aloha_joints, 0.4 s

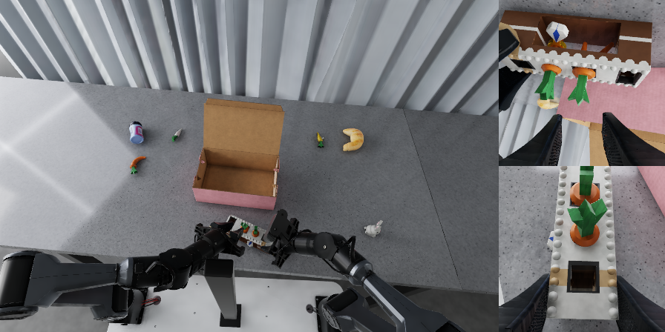R joints 31 62 -26 41 33 -66, 169 -102 47, 27 59 -76, 91 -41 0, 46. L joints -78 74 -43 55 35 84, 172 -2 115, 62 -51 -60, 48 85 -22, 32. Camera -100 -31 834, 56 -1 -83, 3 -100 3
[-1.363, 1.290, -0.742, 0.962, 0.610, 1.470, 0.32, 0.534, 1.076, -0.457, 0.715, 0.580, -1.153, 0.46]

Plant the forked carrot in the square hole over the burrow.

[-1.210, 1.112, -0.877, 0.831, 0.719, 1.635, 0.44, 0.348, 1.245, -0.589, 0.888, 0.874, -1.714, 0.00]
